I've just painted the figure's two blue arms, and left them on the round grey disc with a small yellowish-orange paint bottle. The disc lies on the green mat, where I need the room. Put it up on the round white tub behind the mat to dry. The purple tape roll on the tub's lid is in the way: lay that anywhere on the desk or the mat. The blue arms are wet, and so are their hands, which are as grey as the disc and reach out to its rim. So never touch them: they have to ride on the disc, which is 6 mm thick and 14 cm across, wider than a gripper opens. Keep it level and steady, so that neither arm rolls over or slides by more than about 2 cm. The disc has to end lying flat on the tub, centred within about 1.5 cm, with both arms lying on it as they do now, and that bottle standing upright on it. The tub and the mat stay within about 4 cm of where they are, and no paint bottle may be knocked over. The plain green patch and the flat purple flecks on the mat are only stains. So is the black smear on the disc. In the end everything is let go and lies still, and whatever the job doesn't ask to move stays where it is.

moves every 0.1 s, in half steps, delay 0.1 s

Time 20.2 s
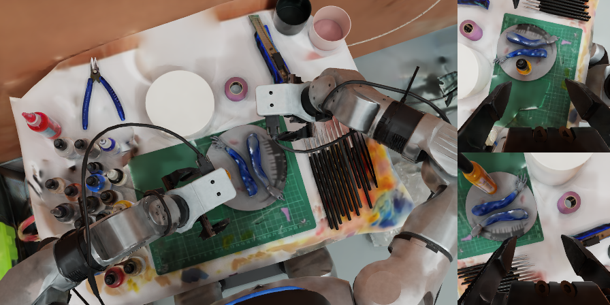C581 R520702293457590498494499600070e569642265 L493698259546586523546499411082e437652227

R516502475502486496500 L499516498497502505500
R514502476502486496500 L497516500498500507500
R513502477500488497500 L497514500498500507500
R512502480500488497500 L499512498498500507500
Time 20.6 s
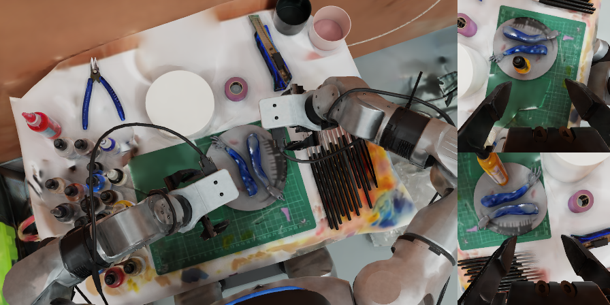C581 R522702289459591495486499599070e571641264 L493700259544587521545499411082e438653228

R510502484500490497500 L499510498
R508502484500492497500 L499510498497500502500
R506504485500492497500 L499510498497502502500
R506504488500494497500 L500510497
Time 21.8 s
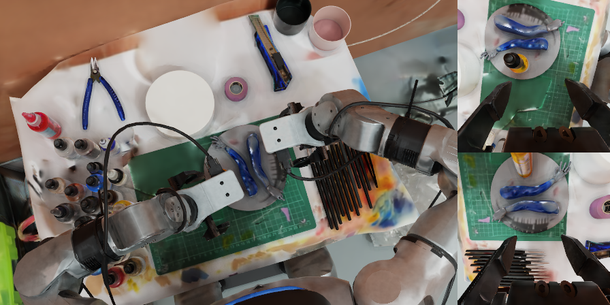C581 R524704281464593489472501596070e573640263 L493704258539590518544499410082e440654231

R505504491502496499500 L500506500500500503500e499492506
R504504492502496499500 L500506500
R505504493500496497500 L502508496496500501500
R504502492500496497500 L500506497
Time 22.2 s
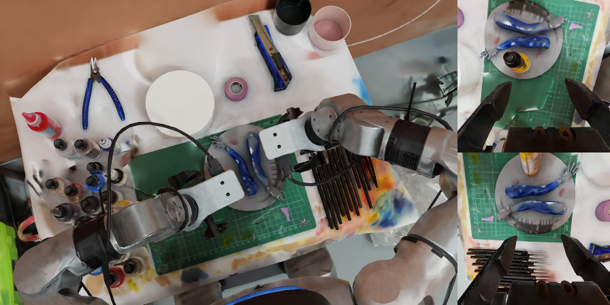C581 R524705279465593488469501595070e573640262 L493705258537591518544500410082e440654232

R505500496 L502504499
R502500499
R502498503
R502498503
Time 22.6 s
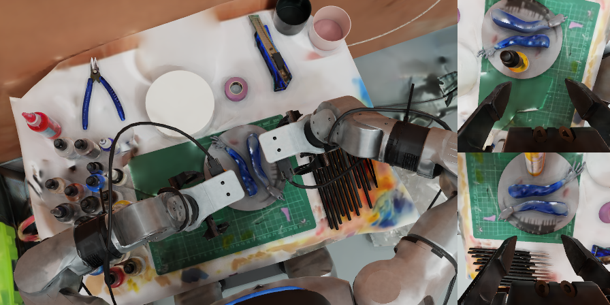C581 R524705279466593487468501595070e573640262 L493706258537591517544499410082e440654232

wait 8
R500508500 L500508500
R499516498 L498514501
R499520498 L498520501
R498520497500502500500 L498520501
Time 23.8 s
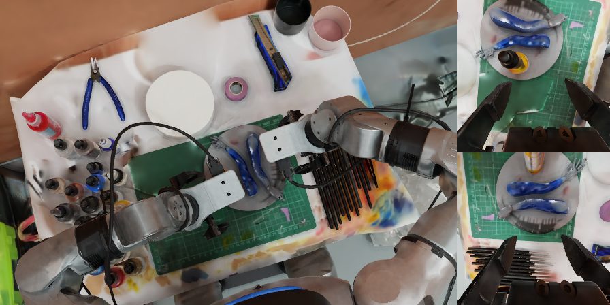C581 R525706279467593488468501595070e573641262 L493707258537591517544499410082e441654232

R500520497 L500520500
R499518496 L500518500
R500518497 L499516498
R498516497 L499514498
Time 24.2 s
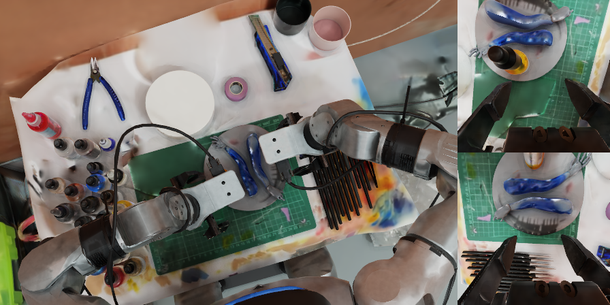C581 R524709279467594488469501595070e573642262 L493710258537591517544499410082e441656231

R499516498 L499514498
R499514496 L499514498
R499512496 L499510498
R499512496 L499510498
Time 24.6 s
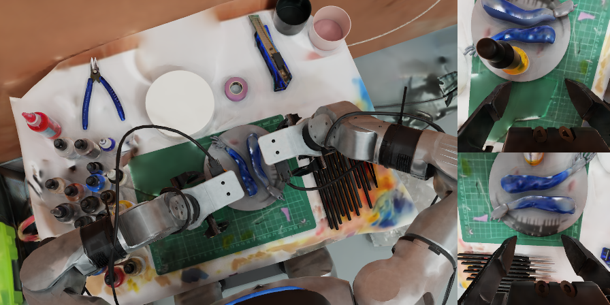C581 R524711279467594488469501595070e572644263 L493712258537591517544499410082e441656231

R498514497 L500512497
R500516497 L500514497
R500516497 L500514497
R500516497 L500514497
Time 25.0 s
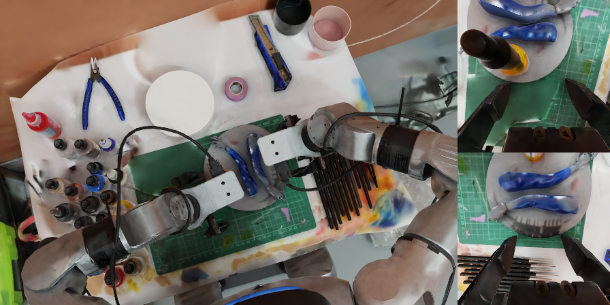C581 R524712278467594488469501595070e572644263 L493713259537591517544499410082e441657231

R498514497 L500514497
R498514497 L500514497
R496512495 L502512496
R496512495 L499512496
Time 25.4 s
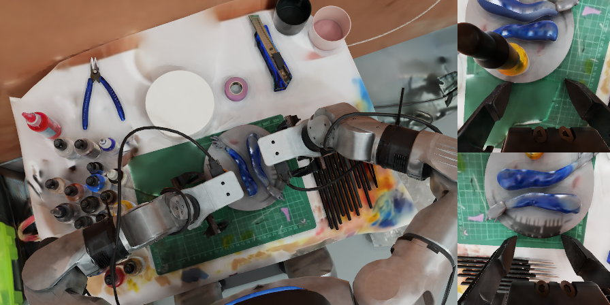C581 R524713279466593488469501595070e572645263 L493714259537591517543499410082e441657231

R498512494 L501512494
R498512494 L499512496
R496512495 L499512496
R496512495 L499512496
R496512495 L501512494
R498512494 L501512494
R498512494 L499512496
R496512495 L501512494
R498512494 L501512494
R498512494 L499512496
R496512495 L499512496
R498502497 L500502497
R498492497 L500492497
R498492497 L502492496
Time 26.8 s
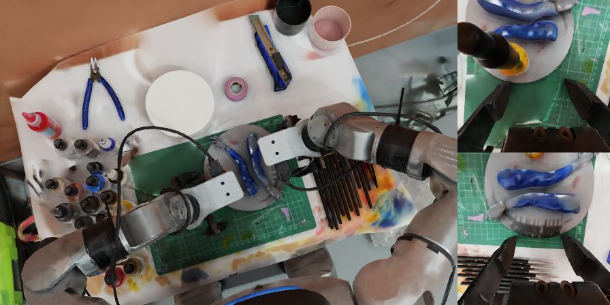C581 R524713279467594488469501595070e572645263 L493714259537591517543499410081e441657231

R496494495 L503494498
R492498496 L507496499
R489500496 L510498503
R485500494 L510498503
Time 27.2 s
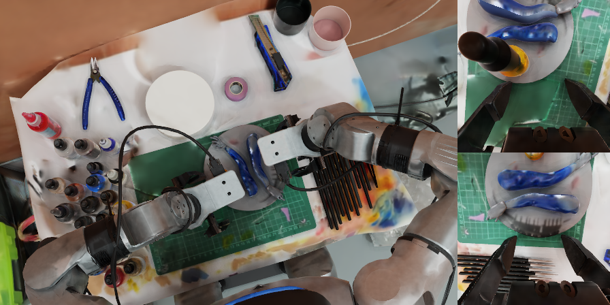C581 R524712279468594489469500595070e572644263 L493713259537591517544499410081e442657231

R484500492 L508500504
R485500494 L507500502
R488502494 L507500502
R488502494 L508498501
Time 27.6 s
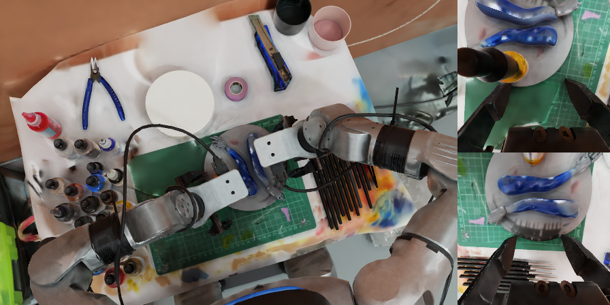C581 R523712278468594489469501595070e571645263 L494714259536592517544499410081e443658232

R488500494498500504500 L511496501
R487498493 L511494501502502496500
R485496491498498507500 L514492502501502494500
R483494491498498507500 L517490502502504493500
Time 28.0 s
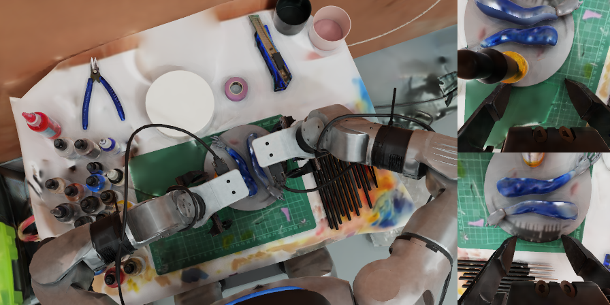C581 R522713278467594489469500595070e571645263 L494714259535592517544499410081e443658233

R483494491498496507500 L517492502502502493500
R483496491498496507500 L515492503502502493500
R483496491498496507500 L514492502502502493500
R483496491498498507500 L514492502502502493500
R483496491498496507500 L516492500502502493500
R483496491498496507500 L516492500502502493500
R483496491498498507500 L514492502502502493500
R485496491498498507500 L514492502502502496500
R485496491497496505500 L513494500
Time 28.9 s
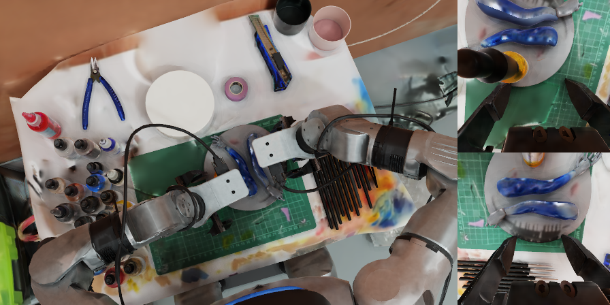C581 R522713278467594489470500595071e571645263 L494714259536592517544499410082e443658233

R485496491497496505500 L513494500
R487496493498496504500 L513494500
R488496494 L513494500
R487496493498496504500 L514494499501502494500
R487496493498496504500 L513494500501502494500
R487496493498496504500 L513494500501502494500
R488496494498496504500 L513494500
R488496494 L513494500
R488496494 L513494500
R488496494 L513494500
R488496494 L513494500
R487494493 L514494499
R485494494 L516494500
R484490492498496504500 L514490499
R485486494498496504500 L514486499
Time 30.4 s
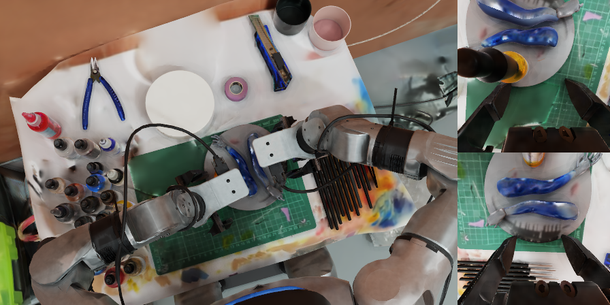C581 R522712278467594489470500595071e571645263 L494714259536592517544500410082e443658233

R484476492499496506500 L516474498
R484466492499496506500 L514464499501504494500
R481466492498496507500 L514466499501504494500
R481478492498494507500 L514478499501504494500
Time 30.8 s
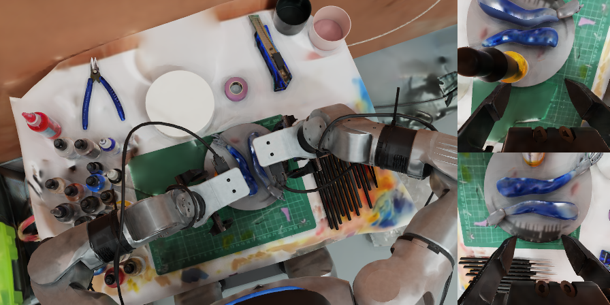C581 R523709278467594490471500596071e571643263 L494710259536592517544500410082e443657233

R484488492498494507500 L514488499
R482490494499494506500 L514490499
R481492495499494506500 L514490499
R481492495499494506500 L513492500
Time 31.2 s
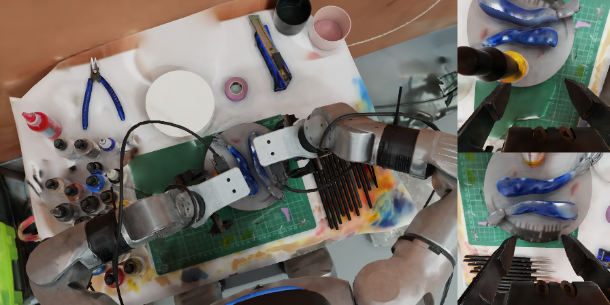C581 R523708278467594489471501596071e572643263 L495709259536592517544499410082e443657233

R483492495499496506500 L514492502
R483492495499496506500 L514492502
R483492495499496506500 L514492502
R485492497501496507500 L514492502
R483492495501496507500 L514492502
R482492496501494507500 L514492502
R481492495499494506500 L514492502
R481492495499494506500 L514492502
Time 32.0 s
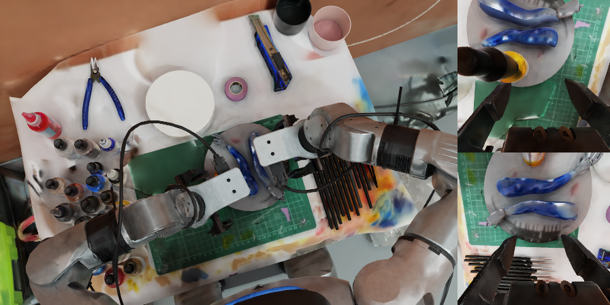C581 R523708278467594489471501596071e572642263 L495709259536592517544499410082e443656233

R483492495499496506500 L514492502
R485492497499496506500 L514492502
R482492496499496506500 L514492502
R480480498499496506500 L511480504
R480468501499496506500 L509468505
R477462500501496507500 L509460505
R479470496499494506500 L511470501501504494500
R476472499499496506500 L508472504501504494500
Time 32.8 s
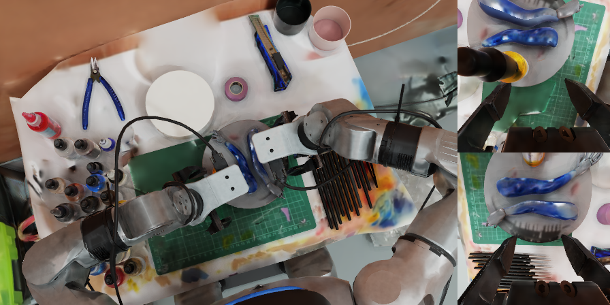C581 R522705279467594489471501596071e572641263 L494706260536592517544500410082e442654234

R474468503499496506500 L503468508501504494500
R474468503499498506500 L503466510501504494500
R471472505499498506500 L500472513499506496500
R468476508498498507500 L497476515499506496500
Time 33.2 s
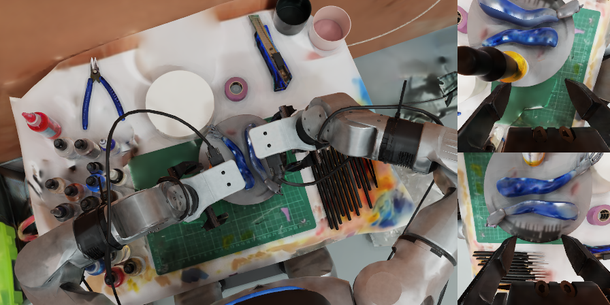C581 R521701280467594490472501596071e571639264 L492701261536592517543500410082e441651234

R464476513501498507500 L493478521501504494500
R462480517501498507500 L493486523502504493500
R462486517499500506500 L491490525502506493500
R462490520 L490492529503506495500
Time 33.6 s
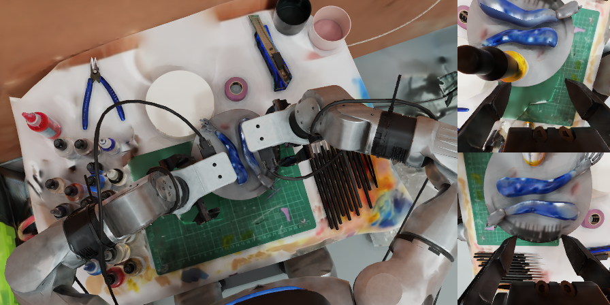C581 R517699282467594489473501596071e568639266 L489699264536592515542499409082e440648234

R462488520501500504500 L490492529503506495500
R467488519 L494492525503506495500
R467490519502500506500 L494492525503506495500
R464490519502500506500 L493492526502508496500
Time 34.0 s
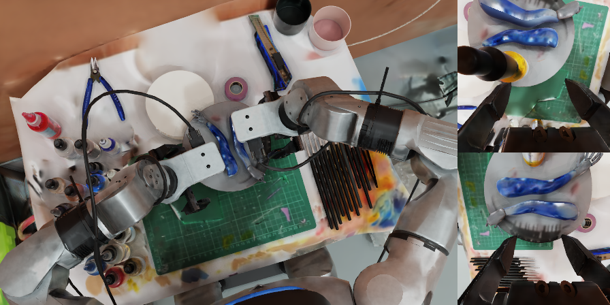C581 R514699285467594489475502597071e564640268 L485699268537592515541499409082e439645233

R462490523502500506500 L488492530502508496500
R460488524504500505500 L488492530503508495500
R465488520504498505500 L493492523503506495500
R465488520504498505500 L493492523503508495500
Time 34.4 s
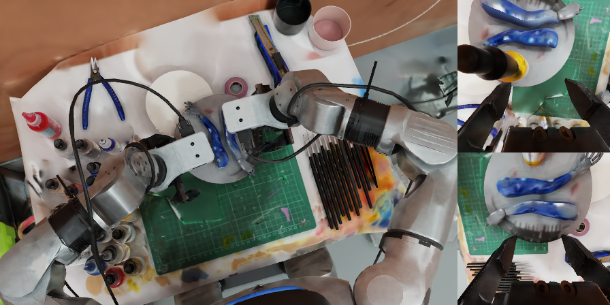C581 R510699288466594490478502597071e560641269 L481699272537592514539498408082e439644233

R465488523504498505500 L493490526502508496500
R460488524505498506500 L490490529502508496500
R461488525505498506500 L490490529503508495500
R468488520 L493492523503508495500
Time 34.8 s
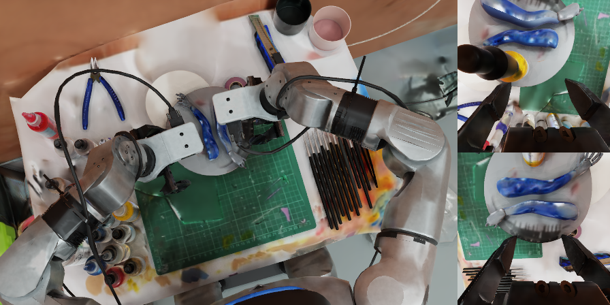C581 R506699291466593491480502598071e556641271 L477699275538592513538498408082e438643233

R466488522504498505500 L494492525505508496500
R465488523504500505500 L491492525502508496500
R463488524 L490492529502508496500
R464486526 L491490527502510496500
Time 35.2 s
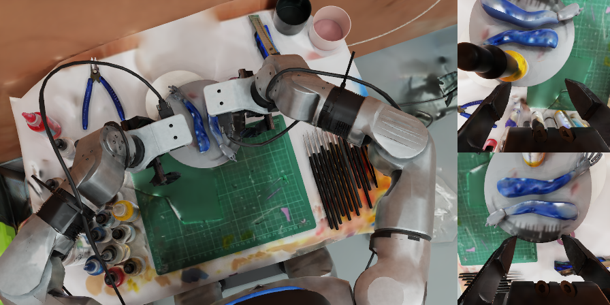C581 R503699294465593491481503598071e551642271 L473700279538591513536498407082e439643233

R468486520505498503500 L496490524502508496500
R468486520 L495490522502508496500
R468486520504500502500 L496490524502508496500
R466486522 L494490525503508498500
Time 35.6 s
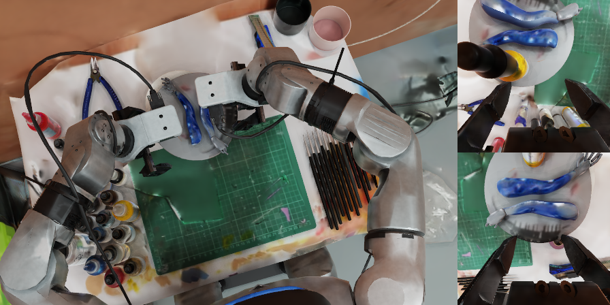C581 R499699298465593492483502599071e547643272 L469700283539591512534498406082e440644234

R471488521 L497490522502508496500
R472488520505498503500 L501490520502508496500
R474486518505498503500 L502490519502506496500
R477486513505498503500 L506490513502506496500
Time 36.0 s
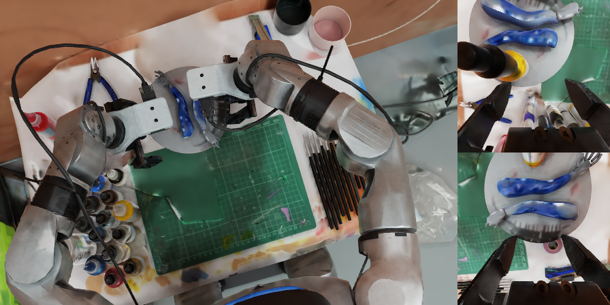C581 R496699300465593492485503599071e542643272 L466700286539591512533499405082e441644236

R477486513 L506490513500506497500
R477488513 L507492512500506497500
R477488513 L506492513500506497500
R479486512506498501500 L507492512501506494500
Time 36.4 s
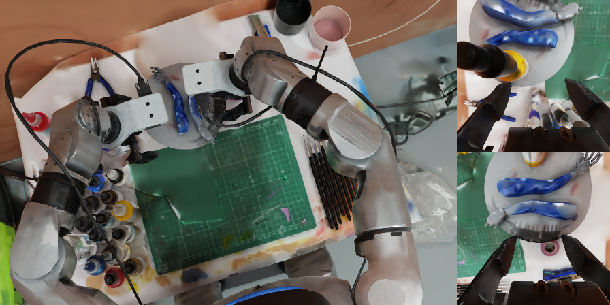C581 R494700302464593492485503599071e538644271 L464700287539592512532499405082e442645237

R479486512 L507492512501506494500
R479488512 L507492512502504496500
R480490511504496502500 L510494510500504497500
R483492511 L512498508499506496500
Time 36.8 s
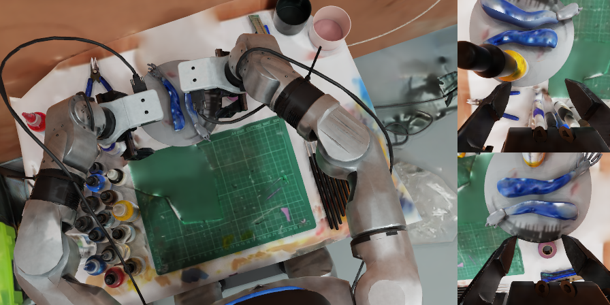C581 R493700303464593493486503599071e535644271 L462700289539591512531499405082e443645238

R485494510506498501500 L512500508499506496500
R485492510506496501500 L513498507501506494500
R485494507506496501500 L515500503499504496500
R487496506506496501500 L517504502
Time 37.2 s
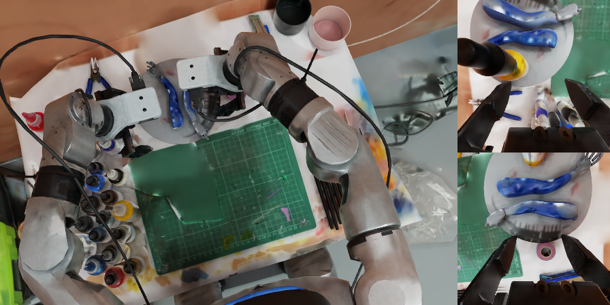C581 R492701304464593493487503599071e532645270 L461701290539591512530499405082e444646239

R488498504506496501500 L518506501499504496500
R488500502506496501500 L518508501499504496500
R488500502506496501500 L518506501499504496500
R488498502506496501500 L518502501499504496500
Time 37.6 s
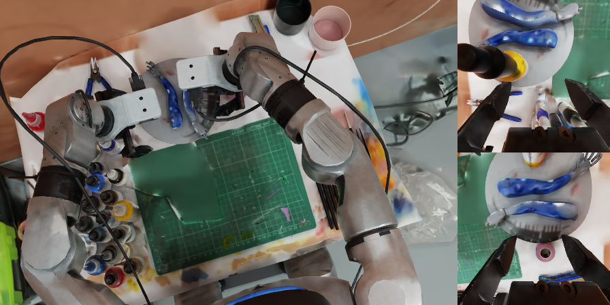C581 R492702304463593493487502599072e531645269 L461702290539591512531500405082e445647239

R490498500 L518498501499504496500
R490498500 L518498501499504496500
R490498500 L518498501499504496500
R490498500 L518498501499504496500
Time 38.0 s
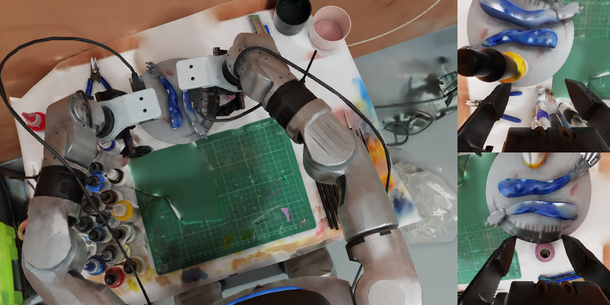C581 R492702304463593493486502599072e531646269 L461703290539591512531499405082e445647240

R490498500 L518498501499504496500
R490498500 L518498501499504496500
R490498500 L518498501499504496500
R490498500 L518498501499504496500
R490498500 L518498501499504496500
R490498500 L518498501499504496500
R490498500 L518498501499504496500
R490498500 L518498501499504496500
R500498500502498499500 L508500501500502497500
R508500501500500500500 L497500500500500500500
R512500498 L494500499
R514500499 L489500499
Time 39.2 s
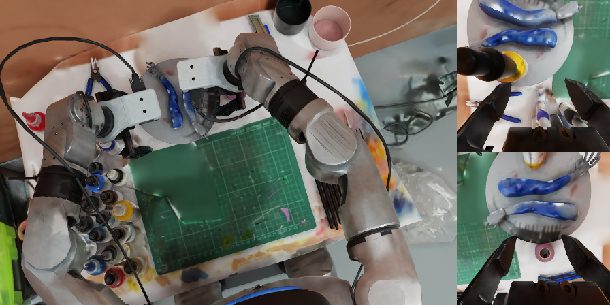C581 R492702304462592494486501599072e532646270 L461703290539591512529500404082e445647239

R514500499 L484500500
R513500500 L481500502
R517500502 L477502500500492503500
R519500505 L473502501498492504500
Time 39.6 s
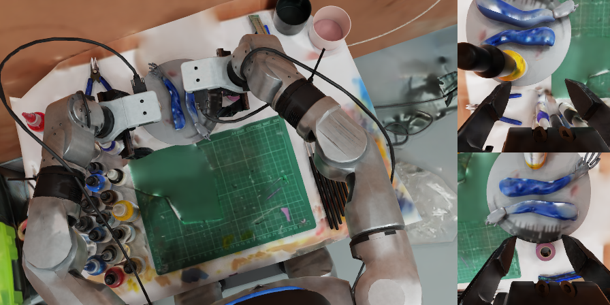C581 R493702304461592493484501599072e535646270 L462703290541591511526500403082e445647239

R523496507 L469496499498490504500
R527490509499504496500 L465490497498490504500
R526480507501504494500 L466478499498488504500
R523472507501506494500 L467468501498488504500
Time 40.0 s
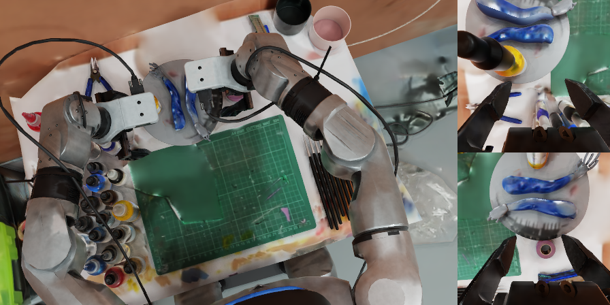C581 R494700304461592492483501599072e538645271 L460702289541590510525499403082e444647239

R518468506501506494500 L472464504500488503500
R516466508501506494500 L474464503500488503500
R517466509501506494500 L476462501500488503500
R519468508499506496500 L476466501500488503500
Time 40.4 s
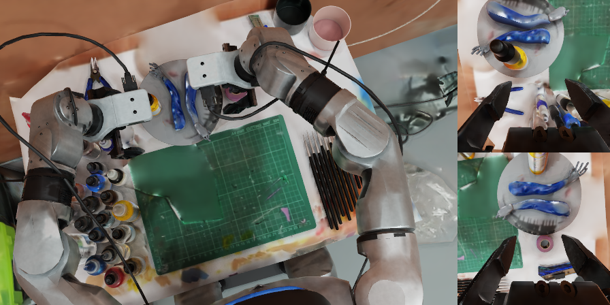C581 R496695304461592493483501599072e541642272 L459696289541591510524500403082e443644238

R516482508499506496500 L478478502498486501500
R515492509499506496500 L480488503498486501500
R513496510501506494500 L480492503498486501500
R513496510501506494500 L478494505500488503500
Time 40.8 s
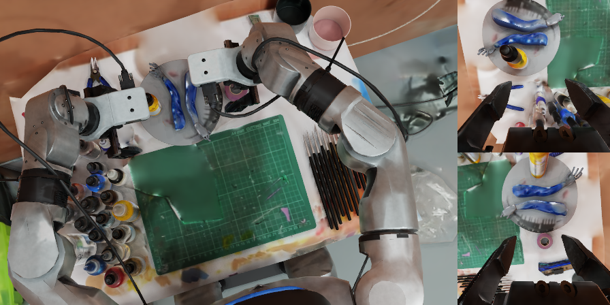C581 R496692304461592492483502599072e542640272 L459694288541591509524499403082e442642238

R513496510501504494500 L479494506500488503500
R513498510501506494500 L479494506500488503500
R512500508502504496500 L484496502498490501500
R509500505 L490498500500494500500
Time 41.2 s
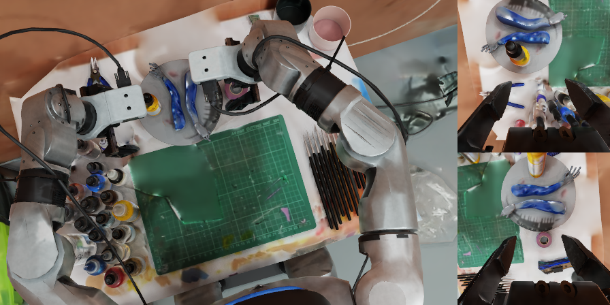C581 R497692304462592492484502599072e541640272 L457693289540591511527499404082e442642238

R505500503 L494500499
R504500502 L496500501
hold
hold
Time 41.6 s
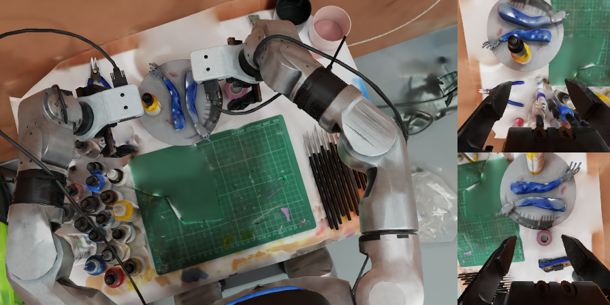C581 R498692304462592492485502599072e542639272 L456693289540591511529499404082e442642238

hold
hold
hold
hold
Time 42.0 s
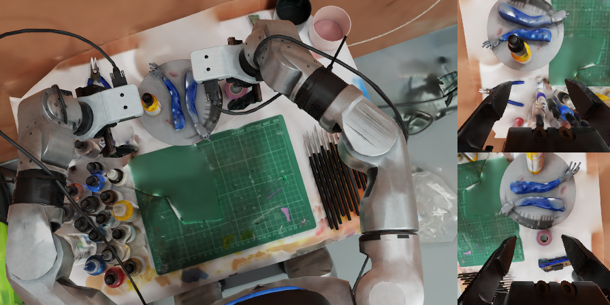C581 R498692304462592492485502599071e542639272 L456693289540591511529499404082e442642238

hold
hold
hold
hold
